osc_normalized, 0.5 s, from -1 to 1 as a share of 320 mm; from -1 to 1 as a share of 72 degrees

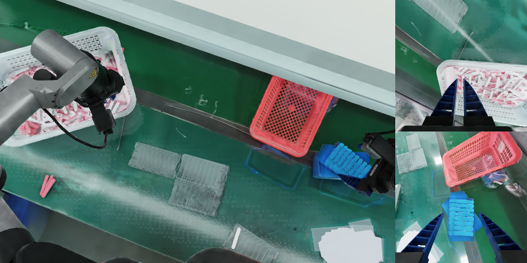R 480 -226 96, 16 57 -81, 96 -27 0, 85. L 418 396 98, 14 -3 -99, -67 74 -12, 13. Camera 109 32 1129, 28 11 -95, 36 -93 0

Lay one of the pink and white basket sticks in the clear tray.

[0.000, 0.000, 0.000, 0.000, 0.000, 0.000, -0.68, 0.002, 0.195, -0.110, 0.111, -0.015, 0.021, 0.73]
